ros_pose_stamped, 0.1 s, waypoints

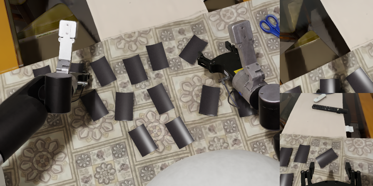R 466 -222 136, 81 13 -58, 15 -99 -2, 69. L 538 149 17, 50 -10 -86, -29 -96 -6, 47. Camera 110 61 1080, 30 -7 -95, -23 -97 0
right_pose: {position: {x: 0.4659, y: -0.2219, z: 0.1360}, orientation: {x: -0.886, y: -0.059, z: -0.457, w: 0.045}}
right_gripper: {position: 0.0694}
left_pose: {position: {x: 0.5377, y: 0.1486, z: 0.0172}, orientation: {x: 0.953, y: -0.148, z: 0.264, w: 0.011}}
left_gripper: {position: 0.0474}

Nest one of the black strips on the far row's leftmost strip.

left_pose: {position: {x: 0.5323, y: 0.1663, z: 0.0346}, orientation: {x: 0.954, y: -0.148, z: 0.260, w: 0.005}}
left_gripper: {position: 0.0358}
